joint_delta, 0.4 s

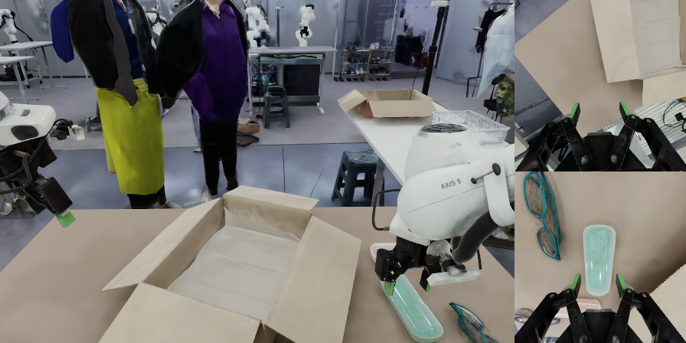R joints 44 -12 -30 -146 -10 135 -165, 428 -300 42, 0 0 -100, -16 99 0, 73. L joints -17 -39 13 -146 2 123 25, 414 372 224, 22 -13 -97, -49 -87 0, 84. Camera -99 -18 565, 90 3 -44, 3 -100 -2

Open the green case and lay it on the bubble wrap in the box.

R546508452495490517507469 L500500500500500500500499
